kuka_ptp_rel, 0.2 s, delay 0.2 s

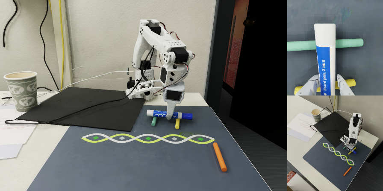R joints -36 17 7 78 -31, 154 108 26, -16 -10 -98, -99 -3 16, 16. Camera 654 133 264, -92 -17 -35, -19 98 1

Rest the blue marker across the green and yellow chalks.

PTP_REL {A1 -0.17, A2 -0.31, A3 1.68, A4 -0.96, A5 -0.10}
GRIP(28.1)
